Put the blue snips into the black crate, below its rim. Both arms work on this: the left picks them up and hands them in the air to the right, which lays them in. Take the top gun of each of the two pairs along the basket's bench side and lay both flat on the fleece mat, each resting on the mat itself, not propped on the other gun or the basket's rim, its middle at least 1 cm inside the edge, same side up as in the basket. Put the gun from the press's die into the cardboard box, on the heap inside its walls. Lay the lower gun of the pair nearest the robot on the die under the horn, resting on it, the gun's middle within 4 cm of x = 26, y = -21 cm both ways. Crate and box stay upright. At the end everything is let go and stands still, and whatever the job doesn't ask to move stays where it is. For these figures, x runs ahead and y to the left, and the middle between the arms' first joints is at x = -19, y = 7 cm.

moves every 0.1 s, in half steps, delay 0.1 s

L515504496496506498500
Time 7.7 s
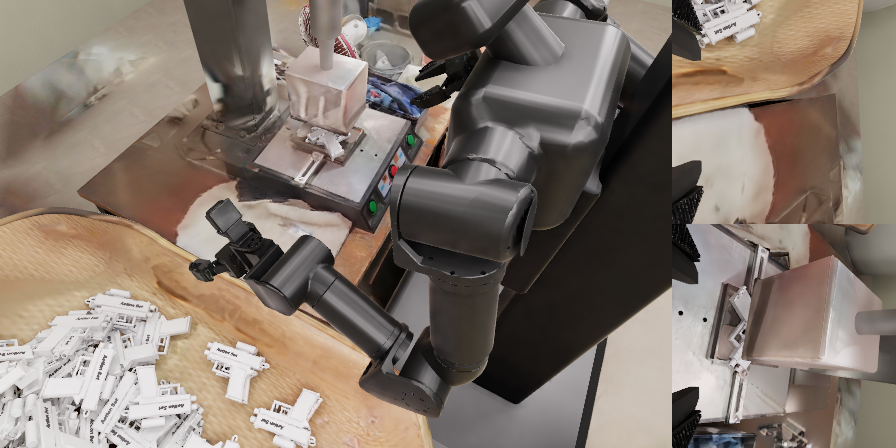C554 R543678478422559521526500597082e652637407 L427708385436557551562499579083e535672304

L529508491491514495500
L552514484483526492500e471482436
L568518481477534491500e460474423
L585524473471542489493
L598526473468546484493
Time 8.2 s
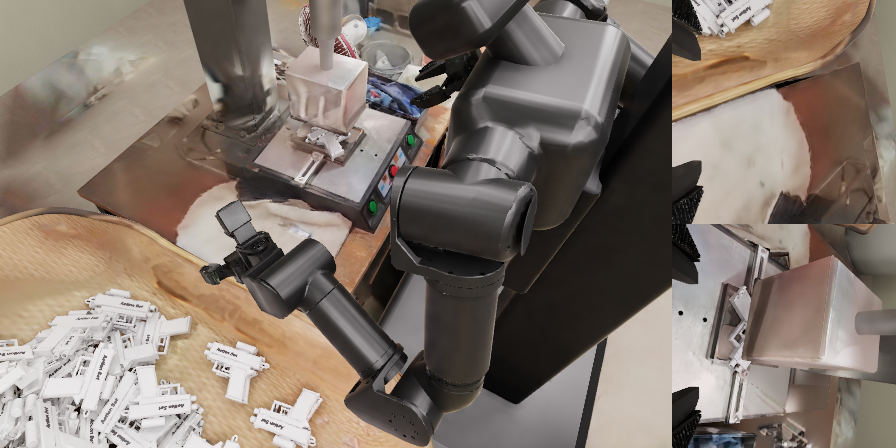C554 R543678478422559521526500597082e652637407 L438711382450567554576504565082e529668294

L600526469465548486491
L598522471467548486493
L596524470467546486493
L590522472469546487495
L581520477473542489495
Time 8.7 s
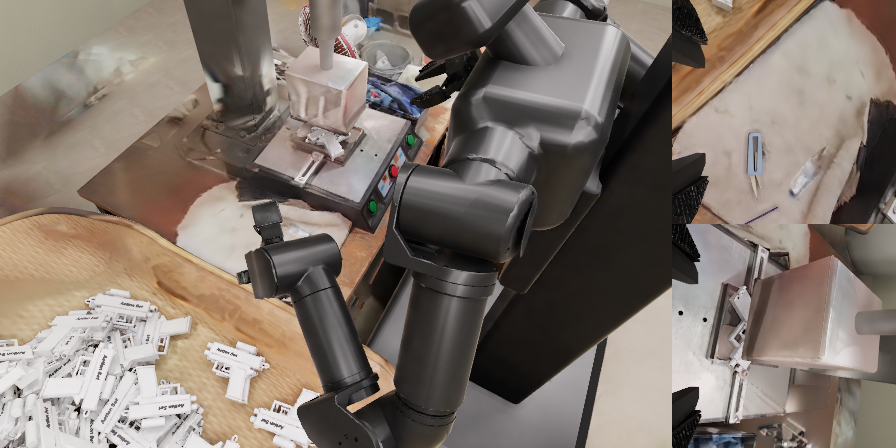C554 R543678478422559521526500597082e652637407 L466719373485589544597505523071e511656279

L569518477477536491500
L556514484483528492500
L544510487485522492500
L531506493489516495500
L521502496494510497500
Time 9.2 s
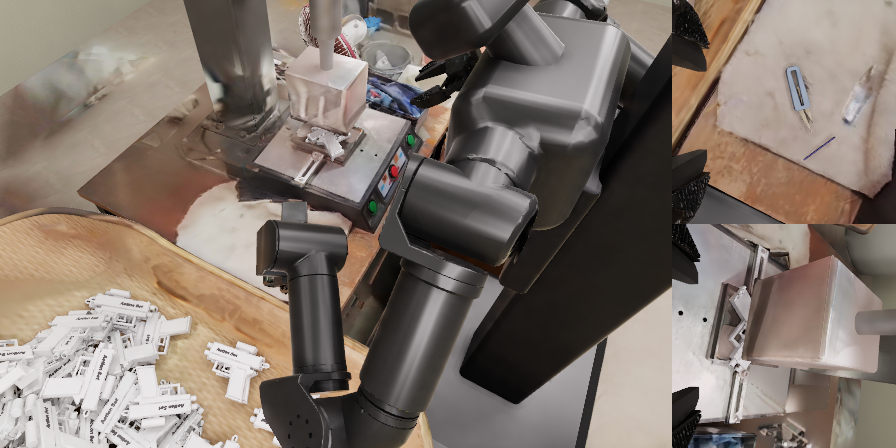C554 R543678478422559521526500597082e652637407 L478722369500595532600500501068e500650278

L510500499
Le490492499
Le490492499
hold
hold
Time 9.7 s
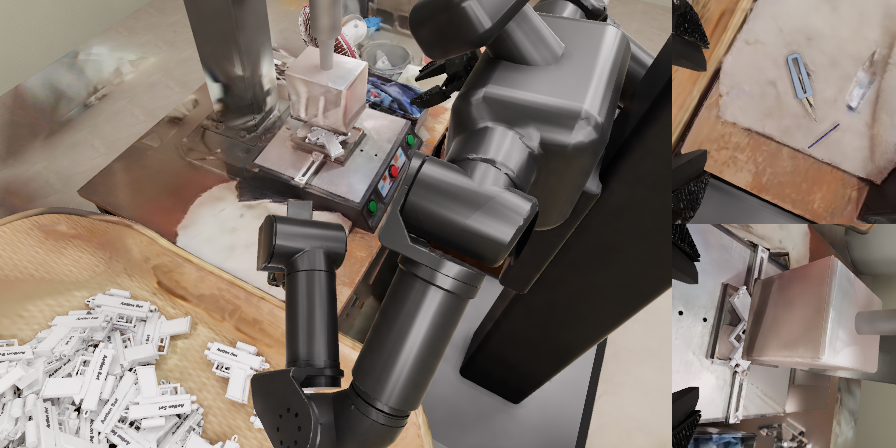C554 R543678478422559521526500597082e652637407 L480723369501595530600499498068e496648279

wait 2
L495506508502510498500
L490510515504520498500
L477518522504536496492
L474522533507548495492
L462528538511556495487
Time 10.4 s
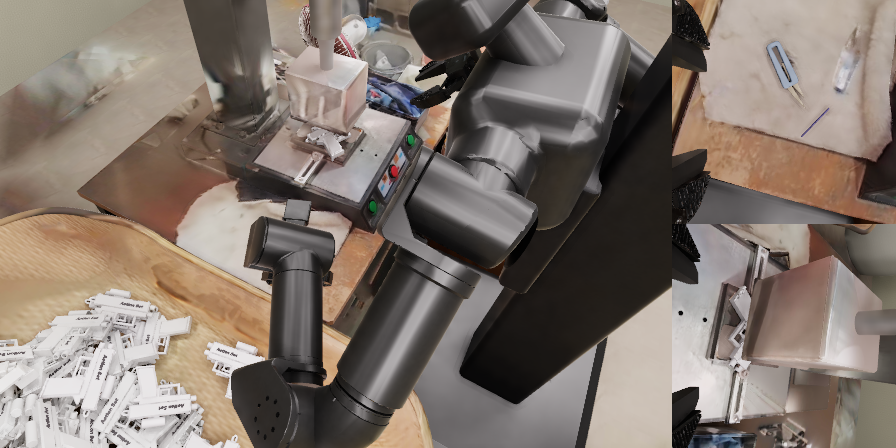C554 R543678478422559521526500597082e652637407 L478726374513593533596496474064e489643281

L463530542511562493491
L457534540511562493489
L460532548513564491492
L460532548511562491490
L460530548511560493492
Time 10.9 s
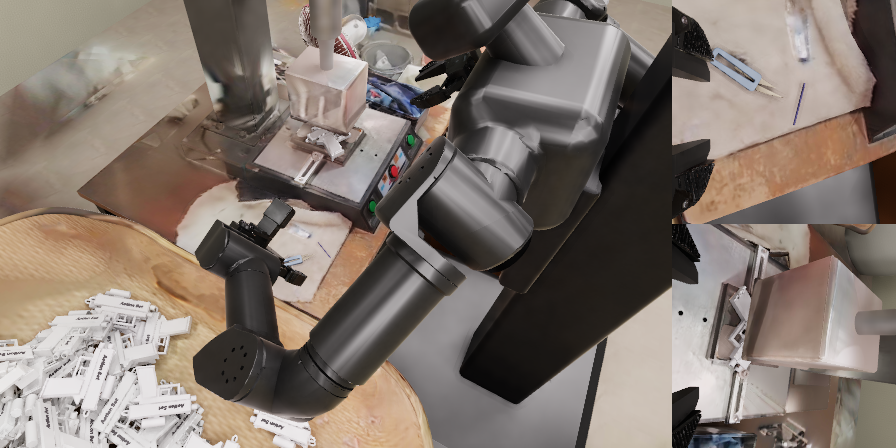C554 R543678478422559521526500597082e652637407 L470733385540587528566494425049e479642296

L465524544511552493491
L468522539509546495494
L474522531506538497494
L481522528506530497500
L494530517502516498500
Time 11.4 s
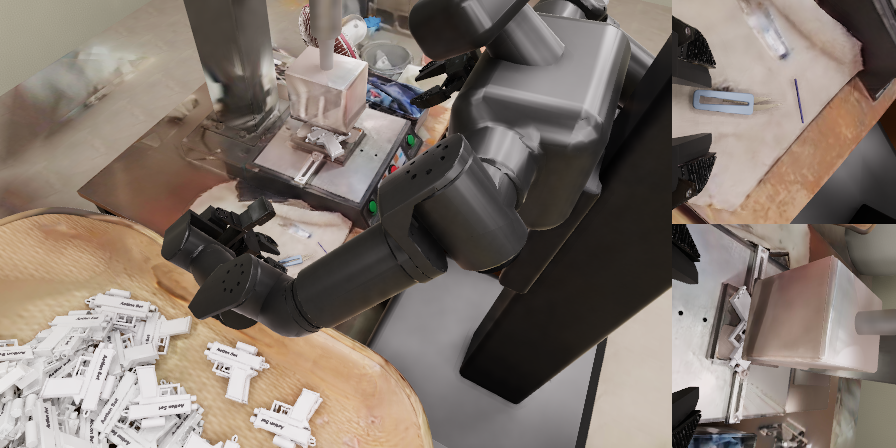C554 R543678478422559521526500597082e652637407 L464739394554583517532499405039e475646326

L503534510500506500500
L506522505e519494579
L502508500e510496539
Le502496516
L504500504
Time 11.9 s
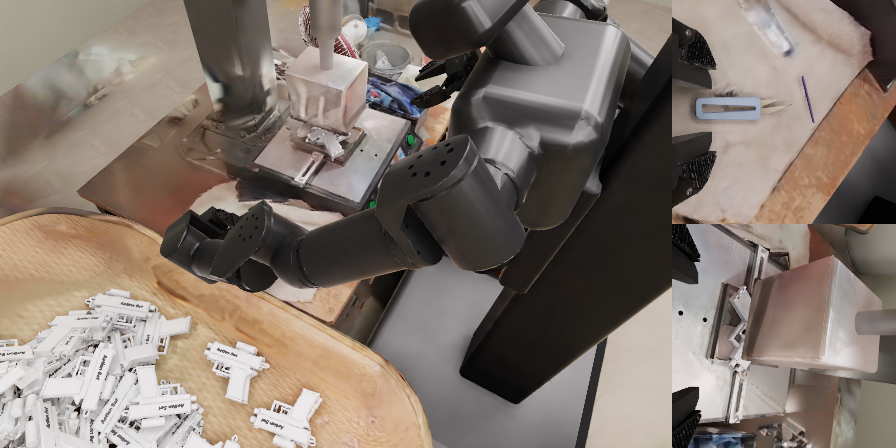C554 R543678478422559521526500597082e652637407 L464743395553583515529499404039e478646343

hold
hold
hold
hold
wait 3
L502504500500500500487
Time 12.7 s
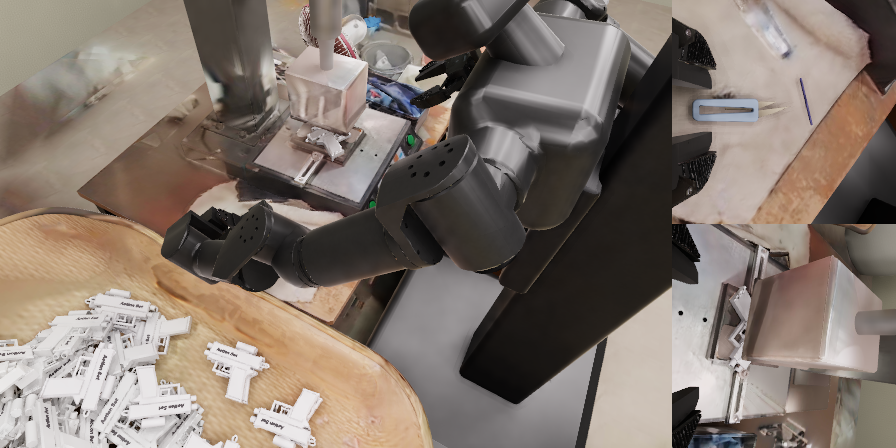C554 R543678478422559521526500597082e653637407 L465743395554583516529500404039e479646344

L502508502500500500487
Re518474518 L502508502500500500489
Re525464525 L502508500500502500495
R497512488500492496500 L500506500500502498472
R489518473503482494500 L500504500500500498473
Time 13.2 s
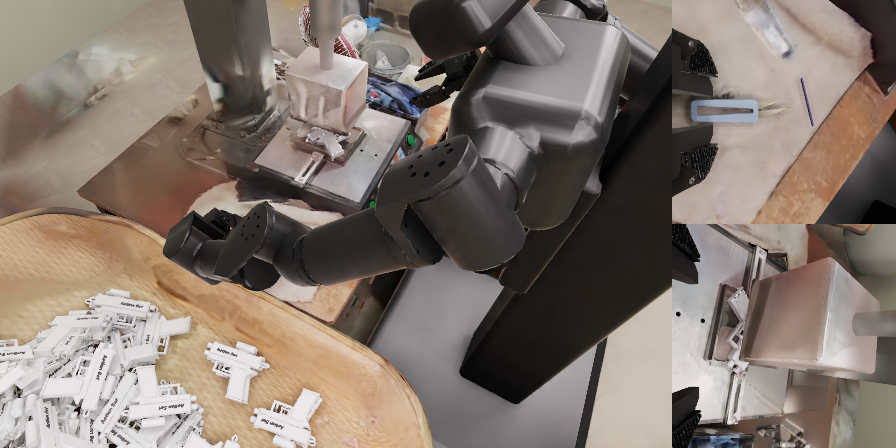C554 R542678477422559520524499597082e656632413 L465745395553583516529500404020e479646345

R472528447503468490493e522464573 L498502500500500498480
R462536429504458486493e519464603 L498502500500500498481
R457544415504450484488 L498476500498500498481
R454548410506446485490 L498452500
R450548406506444483488 L511438511502490502490e473512330
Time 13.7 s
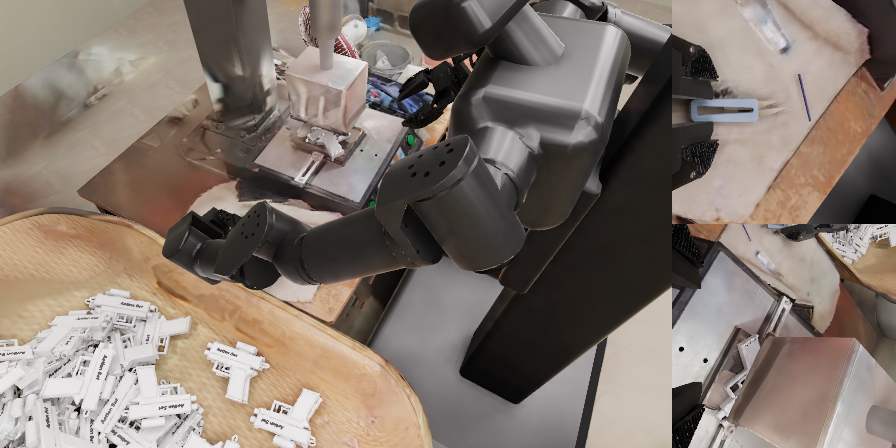C554 R533686460426568494486493599073e656627435 L465742395555582516529499404020e478641348

R470528442501466490491 L517448508500490502490e470528285
R468526444503468490495 L546432517502480496490e470562189
R460540427506456487492 L599426533507464493490e497606111
R448544410508444485493 L647412555509452491490e532646063
R451546412506444485489e352490653 L695398576515444492490e572694031
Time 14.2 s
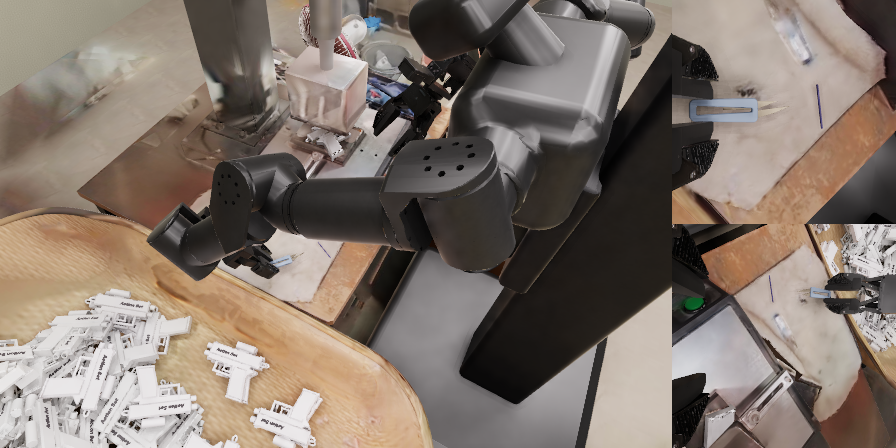C554 R523696441442576471449494586062e640629463 L460738388546586520549494413020e470620357

R453544416508444485492e346526602 L730382602521442494490e618750016
R458542427508450485490 L725372614522448498490e659816025
R456542421508450485493e363580521 L666394581513448508490e694884039
R458534429505456489493e376566510 L613430537500438518490e712920043
R466526442503464490495 L622434524493434523490e727932048
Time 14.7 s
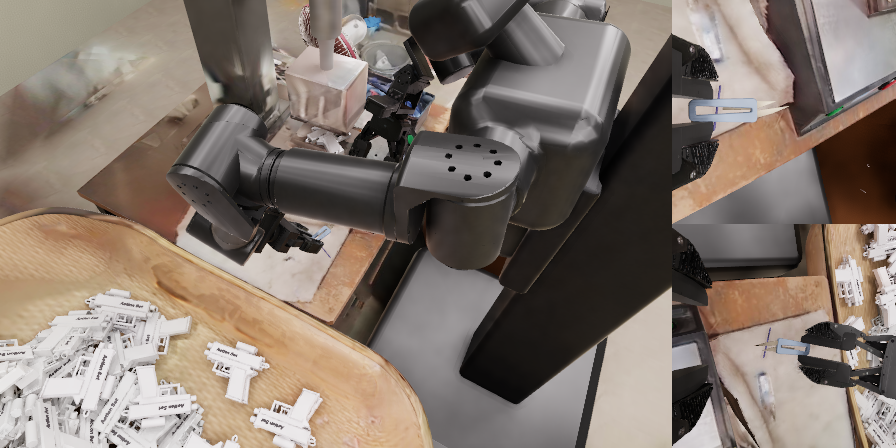C554 R514704425464583457421497562051e614637480 L487726402551577538566493426020e463600350

R482518466503480492500 L607436518491432529490e735934051
R488512481502488496500 L613432519491426529490e743938052
R495506491502494498500 L615432519491428529490e743938052
R498502498 L607436512488430533490e744934058
L596438509486432539490e746928062
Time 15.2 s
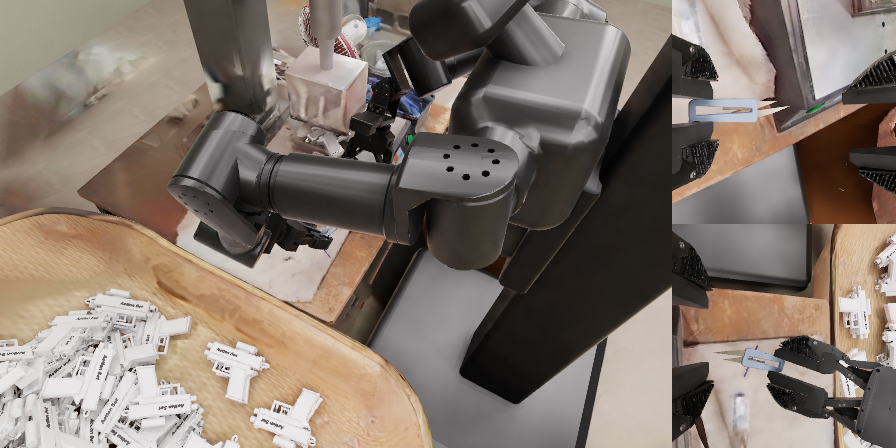C554 R510708418474585455413500550047e599643480 L491725403554573541568490428020e462602348

L594436508486432539490e746928062
L594436508486434539490e746928062
L594436508486434539490e746928062
L594436508486434539490e746928062
L594436508486434539490e746928062
L594436508486434539490e746928062
L594436508486434539490e746928062
L594436508486434539490e746928062
L594436508486434539490e746928062
L594436508486434539490e746928062
L500500500500500500490
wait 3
R489510493502508496500
R475518487503516490500
R460530475504526484500
R448538476508534483500
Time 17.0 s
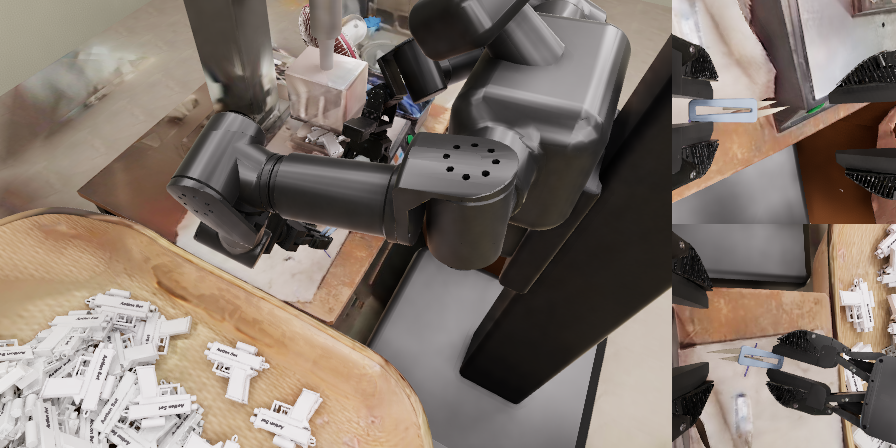C554 R507710416475587458417503556047e594648476 L491725403554573541568490428020e462602348

R453542471506530483500
R458546475506524485500
R470550483503516490500
R480552484503508494500
R491548489
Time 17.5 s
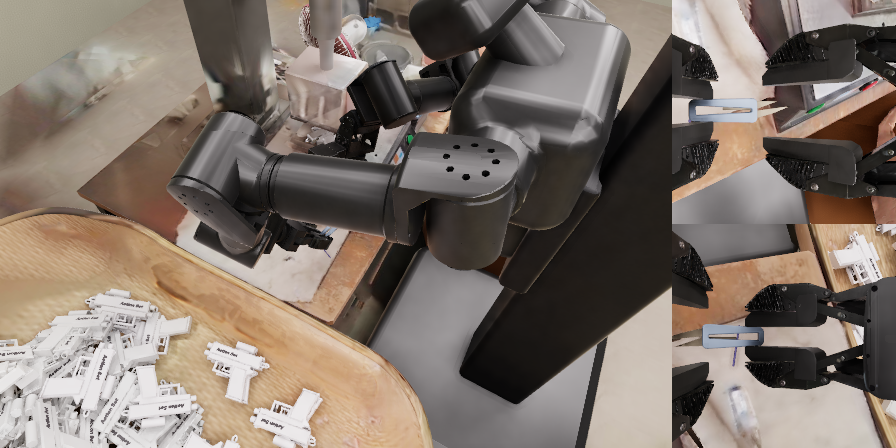C554 R496722410477592468432508573047e577660462 L491725403554573541568490428020e462602348

R493540487
R498526496500500500460
R502512500500500500460
R502506502500500500460
R502504504500502500478
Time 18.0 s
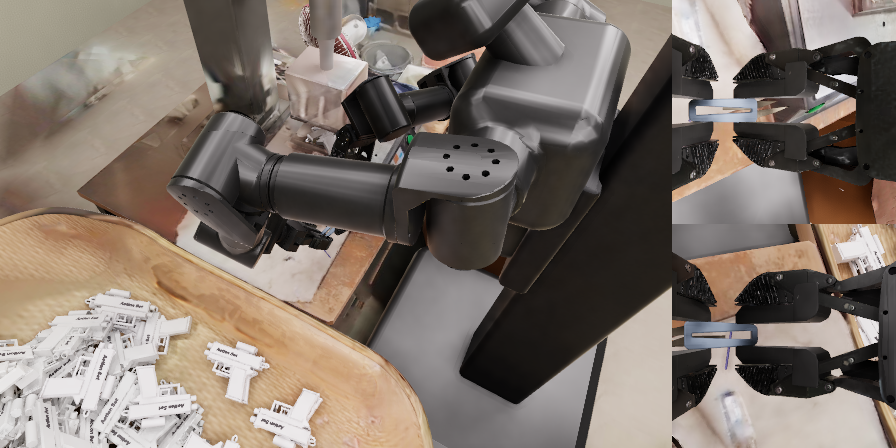C554 R495726407477592467432509572023e576661459 L491725403554573541568490428020e462602348

R502504504500502498478
R504504504500500498478
R504504504
R504504502
R504504502
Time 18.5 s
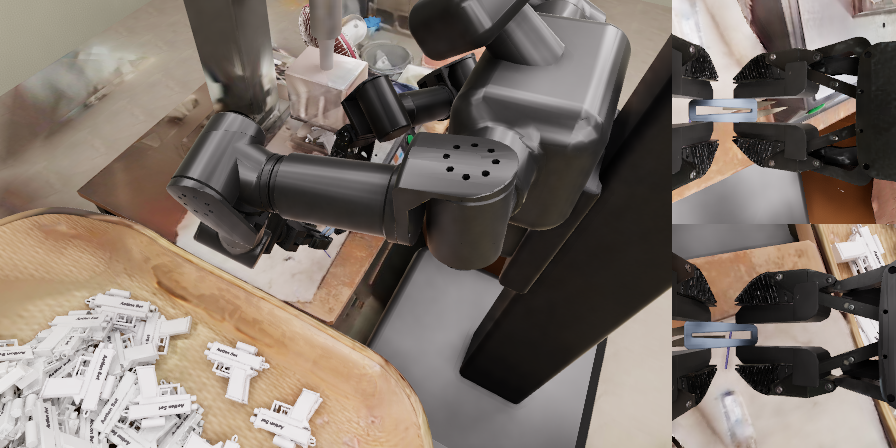C554 R495726408477592467432509572023e576661459 L491725403554573541569490428020e462602348

R504504502
R504504502
R504504502
R504504502
R502504502
R502502502
R502502502 L500500500500500500527
R502502502 L500500500500500500527
L500500500500500500524
L498500498500500500512e491504471
R518486516500510502490 L480496484e485504452
R538472534502518504490 L459490471
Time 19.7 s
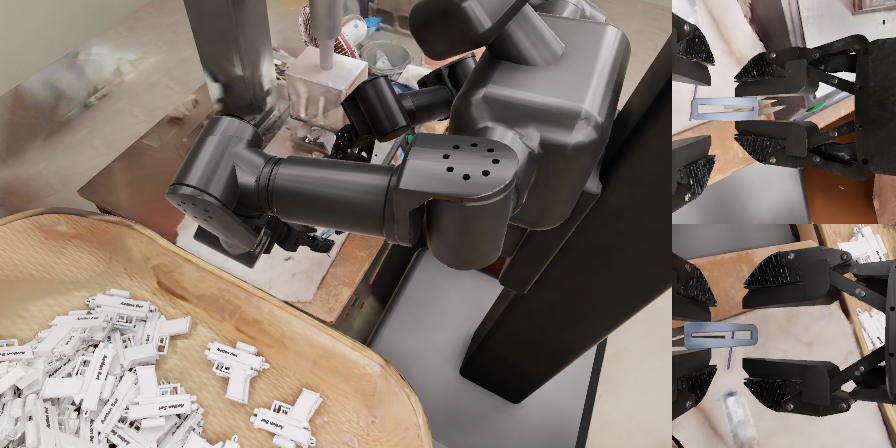C554 R496727408477592468432509573023e578661460 L491725402555573541568490427045e461602345

R564454555499526508490 L435490451
R540462537502518504490 L456496463
R551456544502524502490e534448570 L447498454500496502500
R563442569506534503490e562438573 L439498435502494502510
R590422615507550507490e618436559 L412508408504488504510
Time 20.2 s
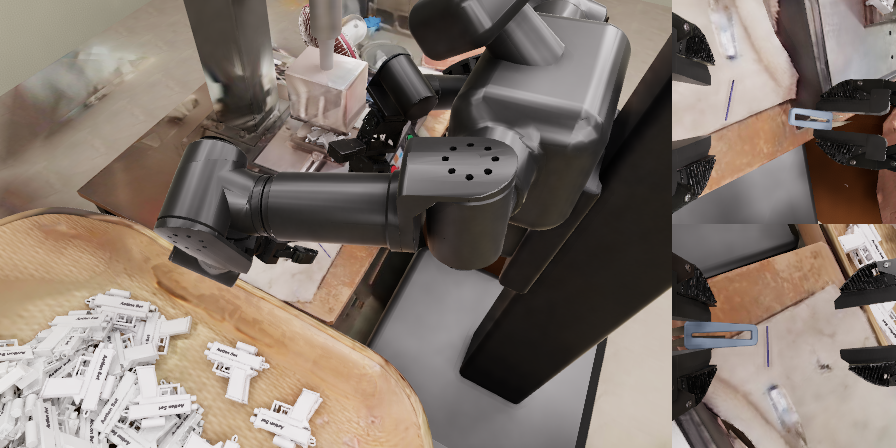C554 R509721417471591471445508583023e597656465 L476722391553573544570492429047e459604332

R609416643507558509490e669414553 L417512400504490502515e495530417
R619422660509562509490e700378550 L419514400504490502511
R610444671511558509490e697348540 L418512404506488503515
R589470655509548507490e662356508 L416512404506488503511
R582488632506542505490 L422512407504488502514
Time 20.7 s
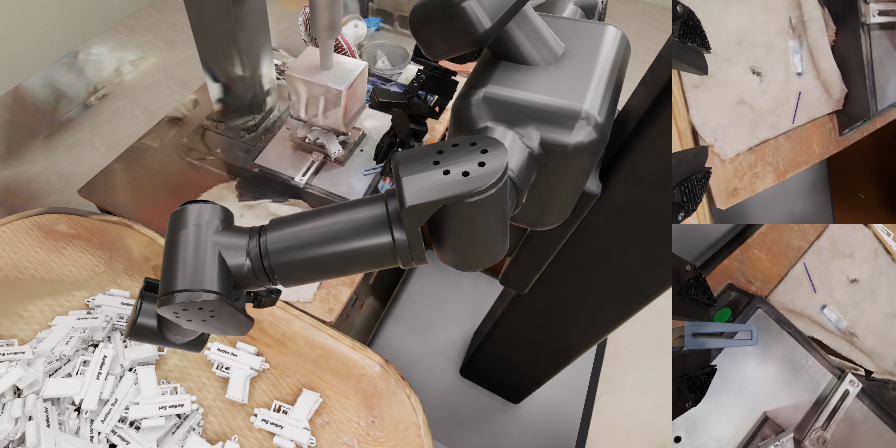C554 R530708448457590490483503598023e628637470 L456724366548571551575496434066e459612315

R582494632504542504490 L425512415504488502510
R582494632504542504490 L439510429504490502510
R580494630504542502490 L450510440504492502507
R574494629506540503490 L466508460502494500506
R572494629506540505490 L475508473
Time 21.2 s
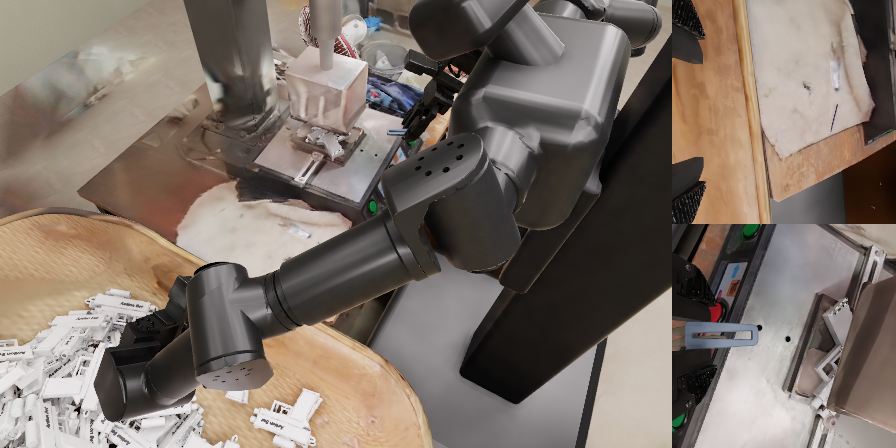C554 R547707476453588506514501599023e649625457 L442725351544570556579499439079e464624305

R574494627503540506490 L489504489
R574494627504540504490 L496504498
R573494625506540505490
R565492618504538504490
R555494599502532504490
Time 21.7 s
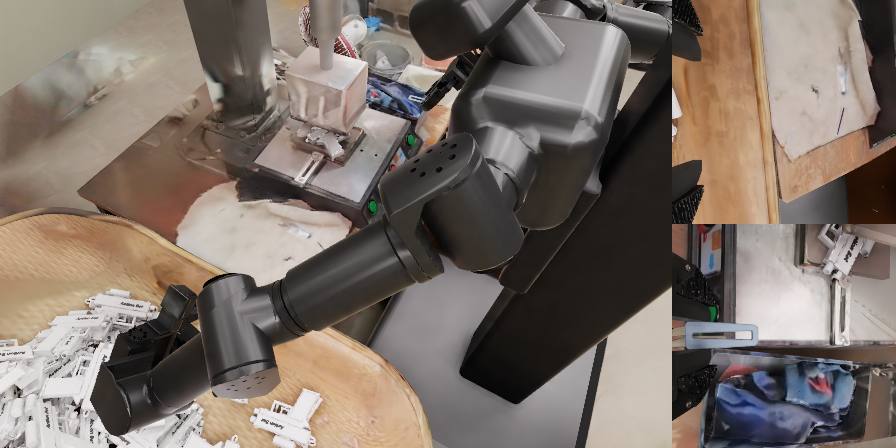C554 R566706509455586525549500587023e654625447 L440726348543570556580499440082e466628304

R545492585504526504490
R532496556502518504490
R522496539502512502490
R510496519502506502490e494514495
R503498508e496512496
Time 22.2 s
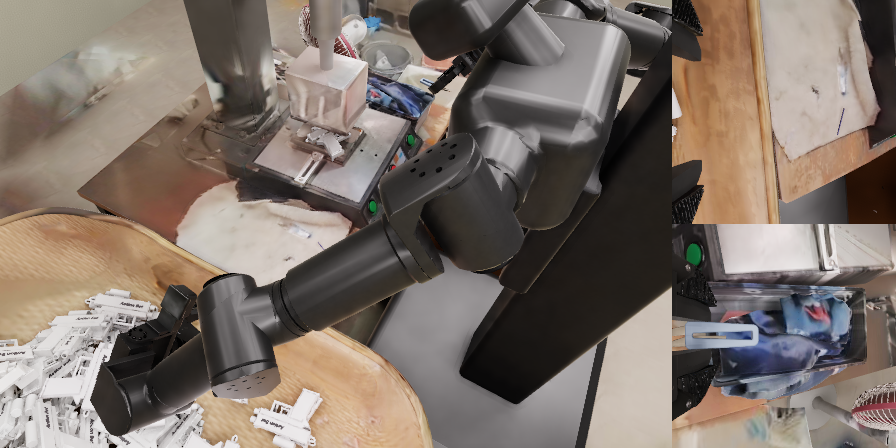C554 R573705522457584533560500580023e654628446 L440726348543570556580499440082e466628304

hold
hold
hold
L498502498e502502498
L491510489498496502500e504510500
L480522480492492503500e508518503
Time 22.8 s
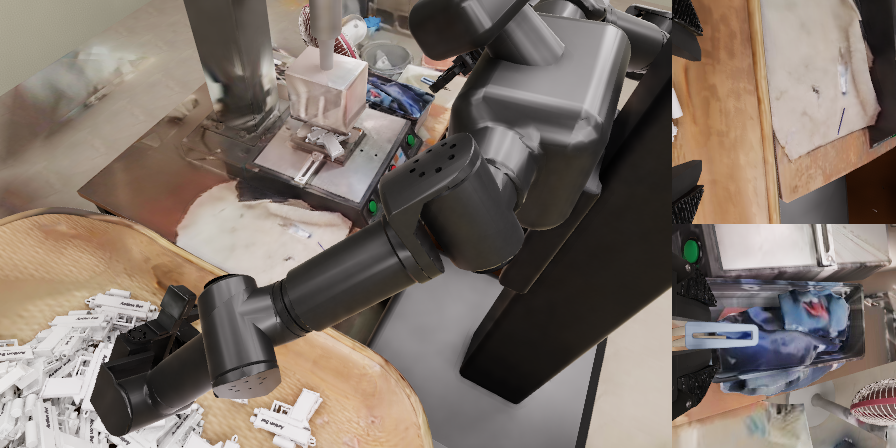C554 R573705522457584533561500579023e653629445 L439727348542571557581499441082e467630304

L473534467488490503500e513528506
L466538460486488502500e519542508
L469542456483488504500e525548509
L468540458483488504500e529550507
L470534460485486504500e538558506
